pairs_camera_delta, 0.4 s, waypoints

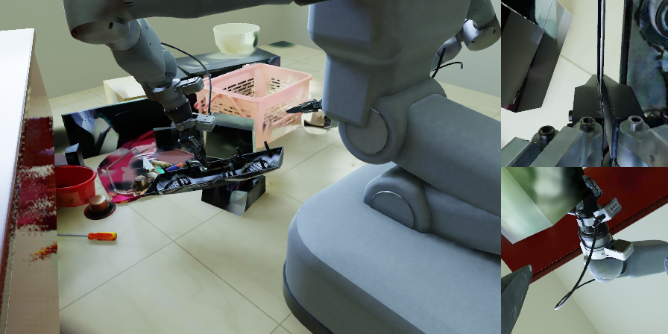R 135 -172 1193, -87 24 -43, 45 2 -89, 86. L -127 -7 1105, 35 81 47, -19 55 -81, 3. Camera 780, 0 -85 -53

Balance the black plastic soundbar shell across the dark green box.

R: position x=-21 y=-43 z=-36 rotation rx=+0.5 ry=-1.0 rz=-0.6 grip=+1 | L: position x=+41 y=-104 z=-10 rotation rx=-8.3 ry=-11.6 rz=-22.7 grip=-3
